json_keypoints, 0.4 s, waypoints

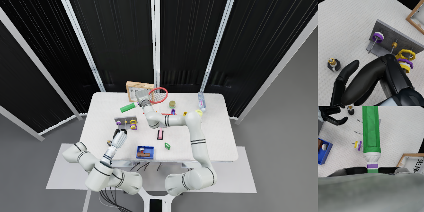R 491 120 310, -1 41 -91, 91 38 16, 19, tips -14 99 104, -32 119 134, -29 87 77, -41 86 60, -60 81 54. L 346 270 153, 67 29 -68, 57 -79 22, 44, tips 19 90 118, 42 126 140, 36 84 80, 49 85 63, 64 81 53. Camera -173 -37 1255, 56 2 -83, 3 -100 -1
{"right": {"points": [492.5, 70.8, 419.3, 472.8, 112.8, 306.9, 508.8, 127.6, 313.1], "thumb": [-14.3, 99.3, 104.3], "index": [-32.3, 119.2, 133.6], "middle": [-28.6, 87.0, 77.4], "ring": [-40.8, 85.8, 59.8], "little": [-59.9, 81.0, 54.4]}, "left": {"points": [265.4, 235.9, 234.8, 364.2, 244.9, 160.2, 328.1, 295.7, 145.9], "thumb": [18.7, 90.4, 117.5], "index": [42.4, 125.7, 140.3], "middle": [35.6, 84.3, 80.5], "ring": [48.5, 85.4, 63.3], "little": [64.2, 81.0, 53.3]}}

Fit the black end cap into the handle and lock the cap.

{"right": {"points": [466.0, 104.3, 432.4, 471.2, 136.3, 316.4, 487.5, 146.5, 321.7], "index": [-32.2, 118.9, 133.5]}, "left": {"points": [243.2, 244.7, 166.8, 342.4, 272.0, 95.8, 297.1, 325.3, 87.9], "thumb": [18.5, 90.9, 116.9], "little": [64.1, 81.0, 53.2]}}
